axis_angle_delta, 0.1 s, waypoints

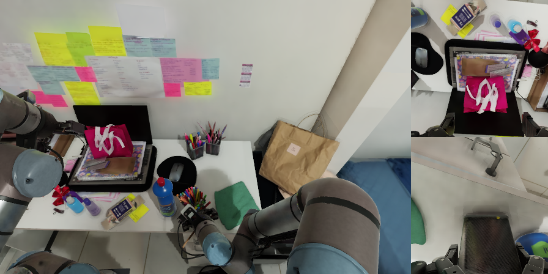R 266 56 57, 66 22 -72, -31 95 0, 76. L 377 453 434, 50 1 -87, -4 100 -1, 88. Camera -97 45 947, 66 -4 -75, -4 -100 2

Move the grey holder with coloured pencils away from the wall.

right position: -0.4 0.4 -0.2; rotation: 0.54 0.04 -0.84 0.3; gripper: 3.6
